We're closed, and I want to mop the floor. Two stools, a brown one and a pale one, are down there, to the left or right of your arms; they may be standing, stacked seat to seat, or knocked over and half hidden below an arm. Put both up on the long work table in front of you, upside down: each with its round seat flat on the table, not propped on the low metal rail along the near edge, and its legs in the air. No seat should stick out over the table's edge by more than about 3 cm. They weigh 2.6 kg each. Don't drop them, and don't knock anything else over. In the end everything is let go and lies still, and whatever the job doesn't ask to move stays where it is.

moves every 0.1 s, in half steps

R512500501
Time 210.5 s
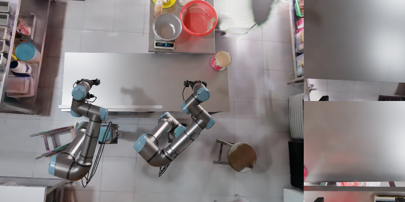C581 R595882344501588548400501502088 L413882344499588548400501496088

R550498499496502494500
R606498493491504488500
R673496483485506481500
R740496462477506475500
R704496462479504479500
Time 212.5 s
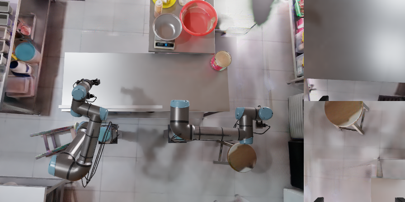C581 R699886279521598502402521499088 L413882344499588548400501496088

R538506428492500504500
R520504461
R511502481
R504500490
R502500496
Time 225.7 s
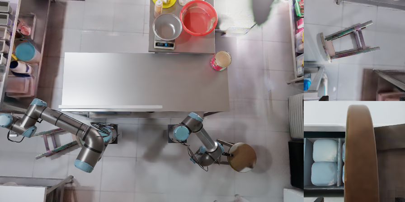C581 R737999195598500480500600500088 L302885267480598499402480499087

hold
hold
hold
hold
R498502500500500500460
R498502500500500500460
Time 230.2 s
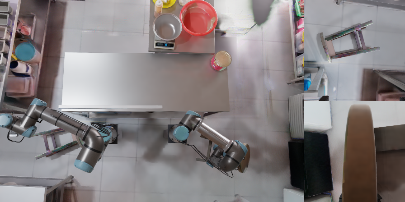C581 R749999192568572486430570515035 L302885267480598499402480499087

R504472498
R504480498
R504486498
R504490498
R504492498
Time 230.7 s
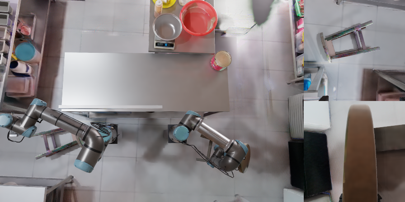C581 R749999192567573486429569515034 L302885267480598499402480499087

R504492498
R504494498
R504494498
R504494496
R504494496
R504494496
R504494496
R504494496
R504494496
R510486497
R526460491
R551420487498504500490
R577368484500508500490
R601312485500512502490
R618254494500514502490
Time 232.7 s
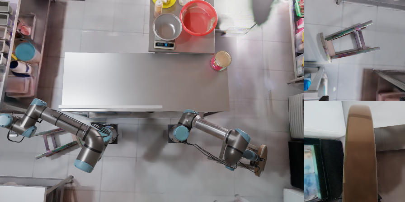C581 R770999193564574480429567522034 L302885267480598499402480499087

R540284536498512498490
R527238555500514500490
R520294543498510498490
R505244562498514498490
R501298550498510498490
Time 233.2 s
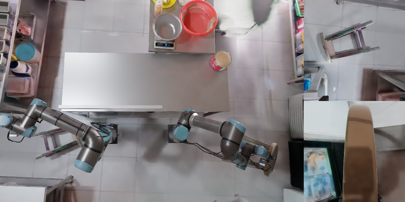C581 R774966200562575476430567526034 L302885267480598499402480499087

R482252569498514496490
R483306555498510496490
R462268570498512496490
R442242583498514496490
R449290567498512496490
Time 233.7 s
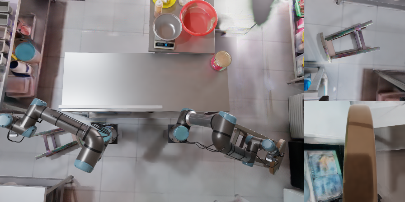C581 R769934211561574472432567530034 L302885267480598499402480499087

R432278575498512494490
R424294570498512494490
R423314566498510496490
R435346553498508496490
R454394536498506496490
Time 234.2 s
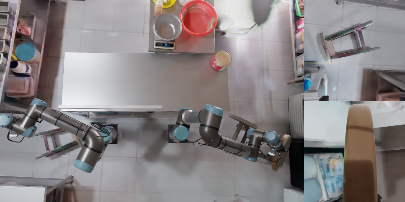C581 R759906221560573468435568534034 L302885267480598499402480499087

R473432519
R488460509
R496474504
R500482500
R500484498
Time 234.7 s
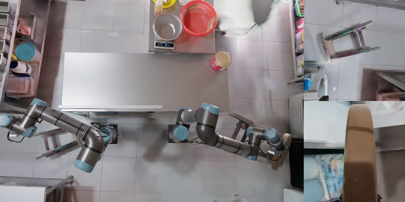C581 R756901223560573468436569534034 L302885267480598499402480499087

R502486498
R502486498
R502488498
R502488498
R502488498
R502488498
R502488498
R502488498
R502488498
R502488498
R504480508
R506462542500498498490
R505432592500496500490
R502394652502492500490
R489356712502488500490
R487374682502490500490
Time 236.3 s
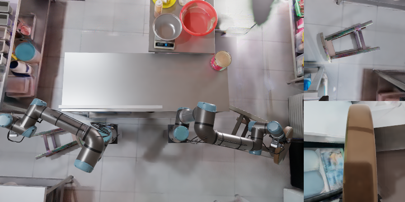C581 R756892239560574470434568533034 L302885267480598499402480499087

R465348719502488500490
R468382663500492500490
R440352703500488500490
R448382656500492498490
R414348698500488498490
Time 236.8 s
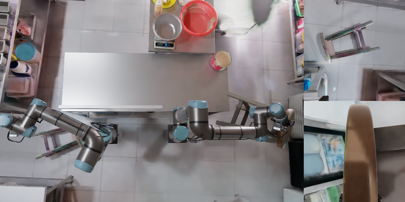C581 R750873268561575474431567530034 L302885267480598499402480499087

R428378651500490498490
R388346687498488498490
R409378644498490498490
R365348669498488498490
R391380627500490496490
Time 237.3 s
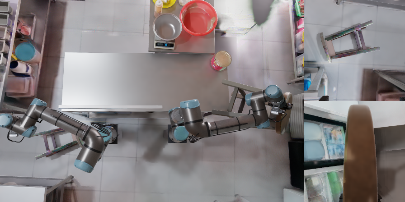C581 R736854293563575477430566525034 L302885267480598499402480499087

R353356645498488496490
R322340647498486494490
R350368617498490496490
R332360612498488494490
R333368592498488494490
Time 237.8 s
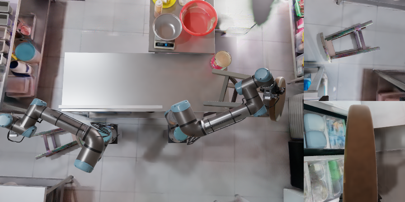C581 R713835313565574481429568520034 L302885267480598499402480499087

R340380576500488494490
R367400555500490494490
R408430533500494496490
R445454515
R472472507
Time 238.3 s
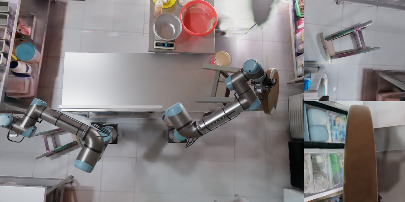C581 R696823322567573484429569516034 L302885267480598499402480499087

R488482501
R494486498
R498488498
R500490496
R500490498
R500490498
R500490498
R500492498
R500492496
R500492496
R500492496
R500492496
R500492498
R500492498
R502492498
R496496506
R479502529502500500490
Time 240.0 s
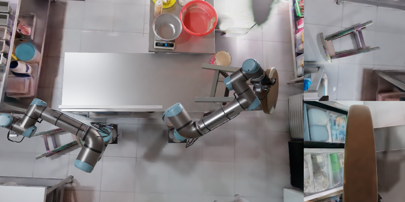C581 R694821322567573484429569516034 L302885267480598499402480499087

R453514564504498504490
R417530606506496508490
R375544646505494510490
R331554676505492512490
R357544643503492510490
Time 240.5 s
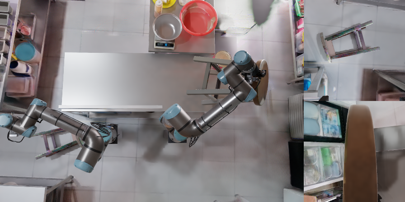C581 R680827339564576488426565516034 L302885267480598499402480499087

R322548651503492510490
R286552653499490510490
R324540621500492506490
R279546625498490506490
R500500500500500500490
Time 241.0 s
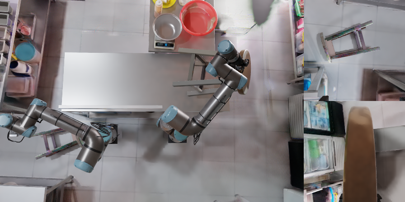C581 R659833356560579491422561514034 L302885267480598499402480499087

R500500500
R547488474
R570482461
R566480463
R552484469
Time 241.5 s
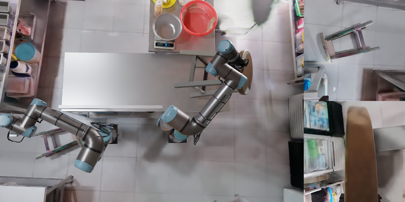C581 R661833354560579490422561514034 L302885267480598499402480499087

R545486474
R541486476
R539486478
R539486478
R539486478
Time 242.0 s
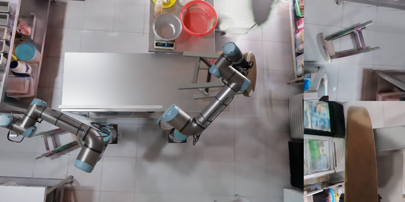C581 R668832351560579490422561514034 L302885267480598499402480499087

R539486480
R539486480
R539486480
R529486483
R521488489
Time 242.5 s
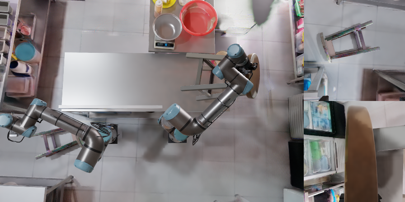C581 R673831348560579490422561514034 L302885267480598499402480499087

R512490493
R500492504
R471500523502500500490
R431510553502498502490
R380524582500496504490
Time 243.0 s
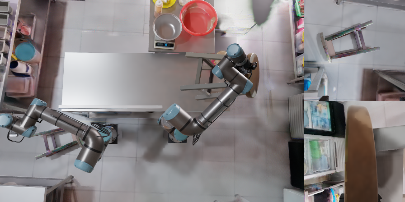C581 R670832350560580491421560514034 L302885267480598499402480499087

R328536608498494506490
R276544623498492504490
R313536597498494502490
R281538593496492500490
R253538584496492496490
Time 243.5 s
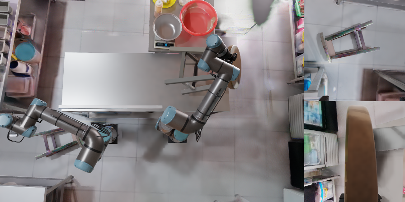C581 R641838366558581492419558510034 L302885267480598499402480499087

R299530562496494496490
R263532556496490494490
R244530541497488490490
R292522528497490490490
R269522514499488488490
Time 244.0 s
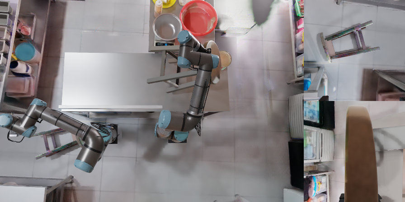C581 R606843374560580493421561505034 L302885267480598499402480499087

R266518500499488484490
R258518486501486482490
R267516476503486480490
R301512472505486482490
R351506474505488484490
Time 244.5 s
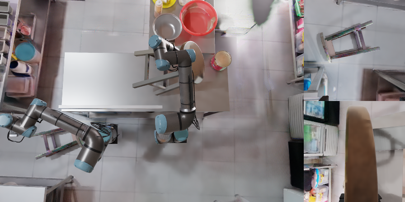C581 R571846372567575498425567500034 L302885267480598499402480499087

R405502481504492490490
R446498489502494492490
R474498497
R490496499
R498496502
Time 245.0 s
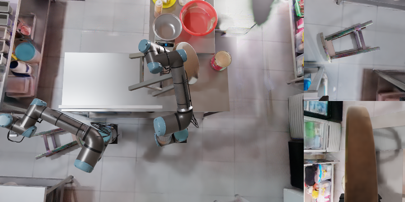C581 R562847370569572501428569499034 L302885267480598499402480499087

R500496502
R502496502
R502496502
R502496504
R502496504
R502496504
R502498504
R504498502
R504498502
R504510502
R504520502
R504530502
R504536502
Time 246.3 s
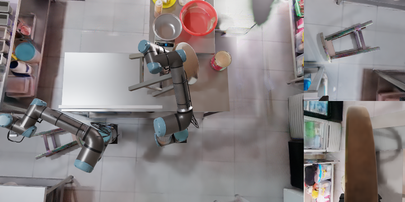C581 R562849371569572501428569498034 L302885267480598499402480499087

R504536502
R508538500502500504490
R514538501501500510490
R520538501501500514490
R522540501501500518490
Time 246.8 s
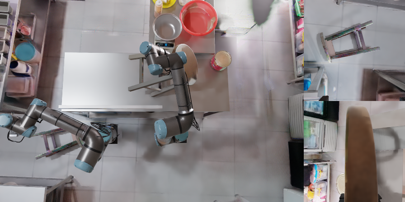C581 R563856371567575501425567499034 L302885267480598499402480499087

R524540501501500520490
R520532501499500518490
R526528501499500514490
R530524502499500512490
R536524502501500510490
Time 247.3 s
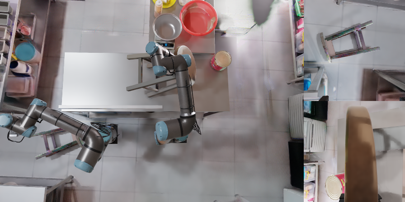C581 R566861371560580500420560498034 L302885267480598499402480499087

R540524500501500510490
R538520500501500510490
R540518500502500508490
R542518502500500508490
R544516502500500508490
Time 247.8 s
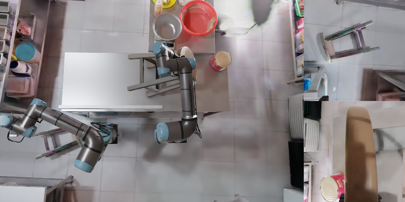C581 R572865371556583500417556498034 L302885267480598499402480499087

R546518502500500508490
R546516502502500508490
R546518500502500508490
R546518500502500508490
R546518500502500508490
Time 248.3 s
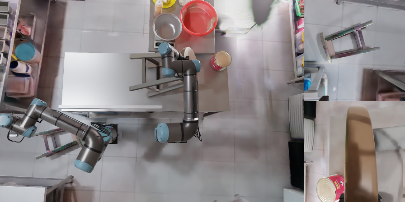C581 R578868371552586501414552498034 L302885267480598499402480499087

R546518502500500508490
R546518502500500508490
R546520502500500508490
R548520502500500508490
R548520500500500508490
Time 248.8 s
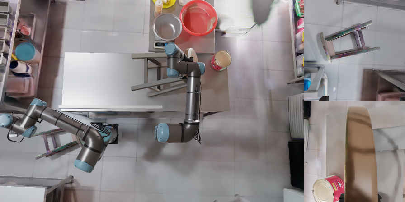C581 R585871371548588500412548498034 L302885267480598499402480499087

R548520500502500508490
R542516500502500506490
R540516502502500506490
R540518502502502506490
R542520502500502508490
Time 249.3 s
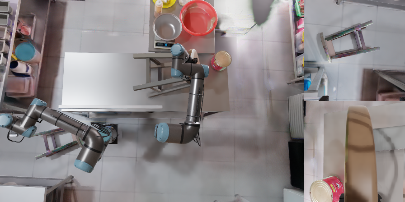C581 R591875371544590500410544498034 L302885267480598499402480499087

R544522502500502508490
R544522502500500508490
R544522502500500508490
R546522500502500508490
R536516500502500506490
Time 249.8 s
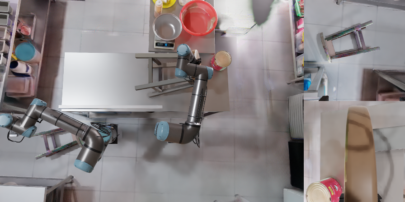C581 R597878371540592500408540499034 L302885267480598499402480499087

R536518500502500506490
R536518502502500508490
R538522502500500508490
R540524502500500508490
R542524502499500510490
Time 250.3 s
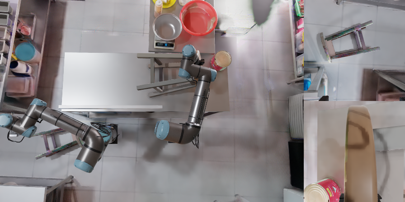C581 R602882371536593500407536499034 L302885267480598499402480499087

R542526502499500510490
R540524502500500508490
R540524502502500508490
R538526502502500508490
R540528502502500508490
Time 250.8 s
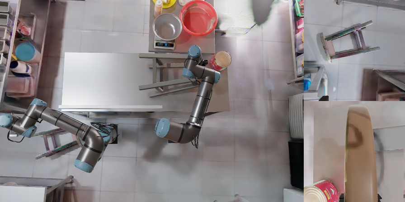C581 R608886371531595500405531498034 L302885267480598499402480499087

R540528502501500510490
R540528502499500510490
R540530500499500510490
R536526502500500508490
R534530502500500508490
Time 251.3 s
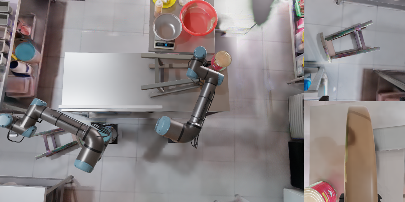C581 R613890371526596500404526498034 L302885267480598499402480499087

R534530502500500508490
R536532502500500508490
R536534502499500510490
R538536502499500510490
R538536502499500510490
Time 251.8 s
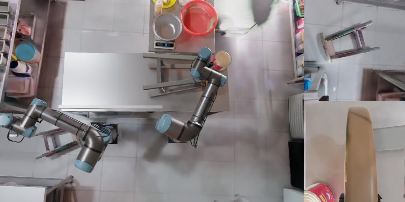C581 R618895371522598500402522498034 L302885267480598499402480499087

R532532504500500508490
R532532504500500508490
R532532504500500508490
R532534502499500510490
R534536502499500510490
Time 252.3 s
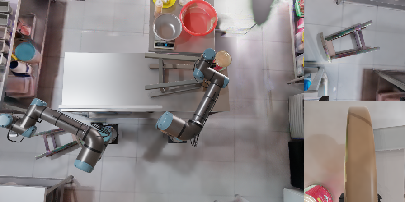C581 R623900371517599500402517498034 L302885267480598499402480499087

R534538502499500510490
R534538502499500510490
R530532502500500508490
R530534502500502508490
R530534502499502510490
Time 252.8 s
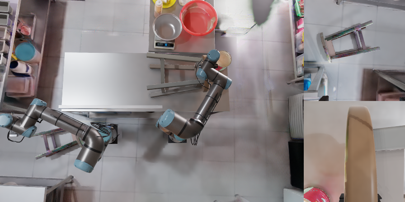C581 R627905371512599500401512498034 L302885267480598499402480499087

R530538504499502510490
R532540504501500510490
R532540504501500510490
R532540502501500510490
R528534501500500508490
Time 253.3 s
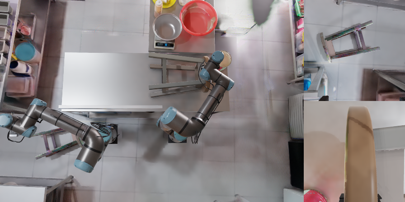C581 R631911371507600500400507499034 L302885267480598499402480499087

R526534501500500508490
R524532501500500508490
R524532501500500508490
R522532501500500508490
R520530503500500508490
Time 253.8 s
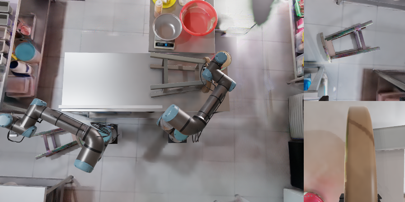C581 R634915371503600500400503499034 L302885267480598499402480499087

R520528503500500506490
R518526503500500506490
R516524501
R514522501500500506490
R514520501
